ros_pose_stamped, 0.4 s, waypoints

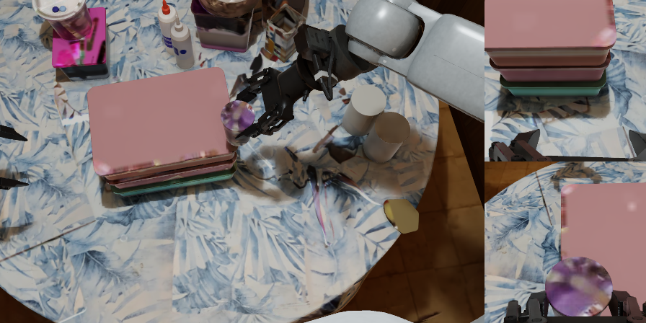R 479 -132 263, 6 66 -75, 100 -9 -1, 57. L 541 257 190, -6 -57 -82, -100 10 0, 89. Camera 111 -37 1066, 34 -10 -93, -27 -96 0
right_pose: {position: {x: 0.4789, y: -0.1318, z: 0.2633}, orientation: {x: -0.690, y: -0.630, z: -0.261, w: 0.242}}
right_gripper: {position: 0.0565}
left_pose: {position: {x: 0.5412, y: 0.2567, z: 0.1904}, orientation: {x: 0.641, y: -0.706, z: 0.201, w: 0.225}}
left_gripper: {position: 0.0894}

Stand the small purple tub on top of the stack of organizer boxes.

right_pose: {position: {x: 0.5472, y: -0.0259, z: 0.2625}, orientation: {x: -0.686, y: -0.635, z: -0.260, w: 0.242}}
right_gripper: {position: 0.0429}
left_pose: {position: {x: 0.5411, y: 0.2569, z: 0.1905}, orientation: {x: 0.641, y: -0.706, z: 0.201, w: 0.225}}
